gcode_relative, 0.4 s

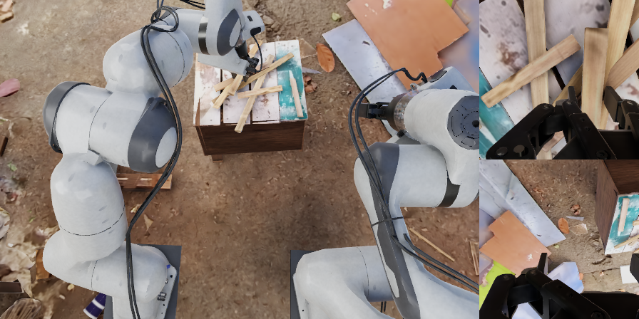R 345 -320 639, 48 -1 -88, 1 100 0, 88. L 576 6 372, -12 -15 -98, 37 91 -18, 36. Camera -37 -22 1402, 32 2 -95, 4 -100 -1

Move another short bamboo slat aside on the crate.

T1 G91 G1 X0.0 Y0.0 Z0.0 A0.0 B0.0 C0.0 S87.2
T2 G91 G1 X0.2 Y0.3 Z0.3 A0.0 B0.0 C0.0 S35.7
